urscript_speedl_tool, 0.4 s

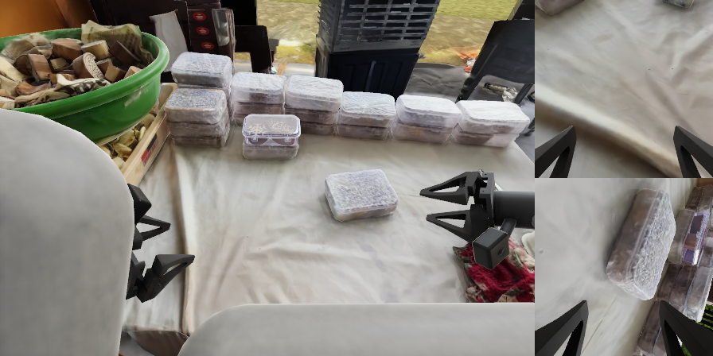R 296 386 304, -71 52 48, -41 -86 31, 57. L -156 381 226, 63 54 56, 66 0 -75, 79. Base. Camera 444, -1 71 70, 100 1 0

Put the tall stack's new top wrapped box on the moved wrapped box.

speedl(in_tool([0.013, 0.132, 0.051, -0.12, -0.02, -0.05]), a=5) # right
rq_move(5) # right
speedl(in_tool([-0.012, -0.002, 0.006, 0.02, -0.02, 0.00]), a=5) # left
rq_move(28) # left
set_base([0.000, 0.000, -0.005])
